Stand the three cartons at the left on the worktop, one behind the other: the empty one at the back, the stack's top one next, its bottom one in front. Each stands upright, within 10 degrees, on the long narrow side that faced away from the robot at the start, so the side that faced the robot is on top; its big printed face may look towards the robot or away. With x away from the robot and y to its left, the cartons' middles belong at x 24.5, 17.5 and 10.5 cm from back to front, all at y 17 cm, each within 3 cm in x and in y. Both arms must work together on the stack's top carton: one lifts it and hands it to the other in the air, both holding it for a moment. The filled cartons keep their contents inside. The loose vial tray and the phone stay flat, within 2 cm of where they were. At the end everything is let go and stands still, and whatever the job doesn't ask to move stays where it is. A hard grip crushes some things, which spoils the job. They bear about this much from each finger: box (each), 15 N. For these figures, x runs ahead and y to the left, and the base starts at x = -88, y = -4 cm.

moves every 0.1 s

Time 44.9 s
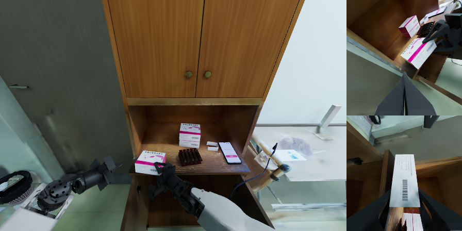C531 R478631349431515571502402522052e606639253 L445615341552537577556553436000e387628199 E500531

R499496499
R499497499
hold
hold
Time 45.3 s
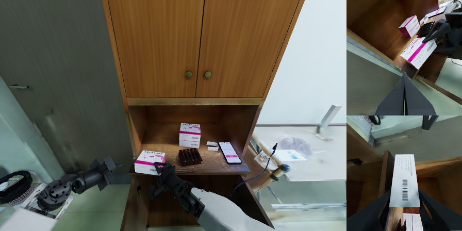C531 R478630348431514571502402522052e606639253 L445615341552537577556553436000e387628199 E500531

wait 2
R500496505491499501500
R500491510483498502500
R501483514482498502500
R499481514483498502500
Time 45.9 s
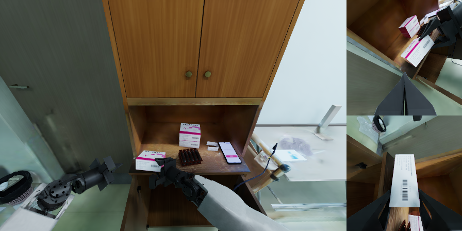C531 R478627352429528564504410544052e604638257 L445615341552537577556553436000e387628199 E500531

R498485512481498502500
R498487512481498502500
R499486514481498501500
R499487514481498501500
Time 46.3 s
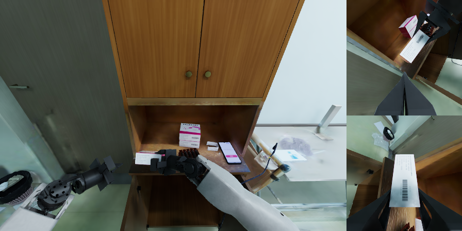C531 R478623355426544551504427568052e600635265 L445615341552537577556553436000e387628199 E500531

R499486515482498502500
R499487515482498502500 L501500501
R498491520481498501500 L504501503502501502540
R498492526481498501500 L507501505505501503540
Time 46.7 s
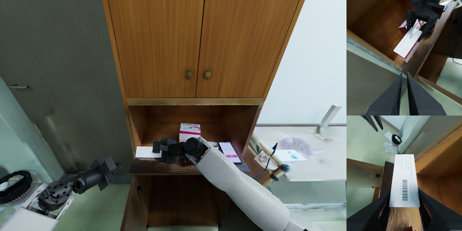C531 R478619361423554535502448586052e594630274 L446615341552536577555555437021e387628200 E500531

R498494534481499501500 L512502508507501504540
R498495538482500501500 L513501511508501505540
R498497527489500500500 L510500508505501504530
R498498526488499500500 L509499509506500504515
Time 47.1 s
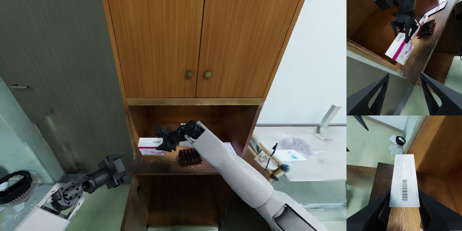C531 R478618373422559521502468595052e586623284 L451616344551532580550564442071e388629202 E500531

R497499529484498500500 L511500510508500505500
R499502528488500500500 L510501507506501503500
R498495530491500500500 L509502507505501503500
R497496530488499500500 L509501511507501505500
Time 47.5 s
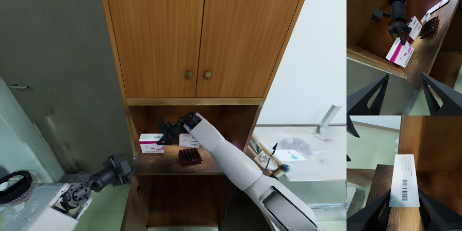C531 R478619384422562509501487599052e579616292 L454616347550528582546572448073e389630204 E500531

R499502531490501499500 L511501509506501504500
R497498529493500500500 L510500509506501504500
R496500527494498501500 L509500509507500504500
R497504528495500500500 L509501508506501503500
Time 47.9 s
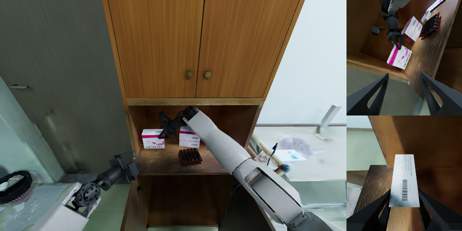C531 R478620396422562503501497600052e570606299 L459617350549523584541579455073e390631207 E500531

R497501518 L506501505503501502500
R497502513498500500500 L507501507504500503500
R498505511 L509500508506500504500
R499507511 L510501508506501503500
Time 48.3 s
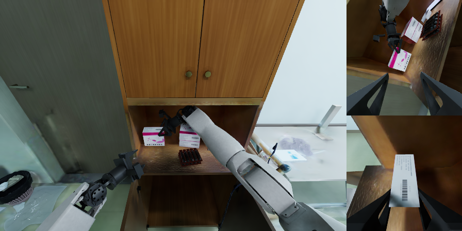C531 R478621401422562502501499600052e565601302 L462617352549520585537584459073e391632209 E500531

R499504507 L506501506504501502500
R499503503 L504501506503500502500
R499504500 L505500505503500502500
R499505499 L506500505504501502500
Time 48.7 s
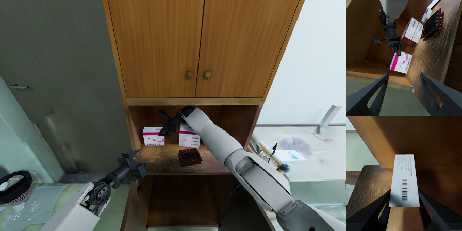C531 R478622403422562502501499600052e563599303 L464618354549517586534587464073e392633211 E500531

R500506499 L506501505504501502500
R500507499 L505502506503500503500
R500506500 L505501505
R500505499499499500526 L502499503
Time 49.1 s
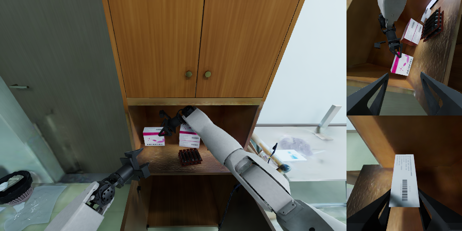C531 R478623403421562501501499600057e563599303 L467618355549515586531589467073e393634213 E500531

R499504499499499500526
R499502499499500500516
R499501499
R499502499
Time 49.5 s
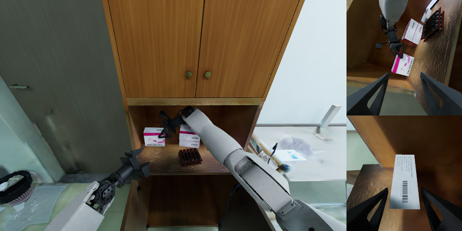C531 R478624403421562501501500600077e562599303 L467618356549515586531589467073e393634213 E500531

hold
hold
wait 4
R512491501500500503500 L508502509503501502500
R524482501500500507500 L516504518506501504500
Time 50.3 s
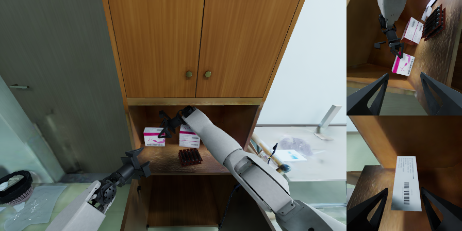C531 R477623403421561500500501600077e562600303 L467619357549514586530590468073e394634214 E500531

R521486502501500506500 L513501514504501503500
R529491504502502504500 L513498515504501502500
R532489502502503505500 L515499519506502504500
R523493499502502505500 L513501515504502503500
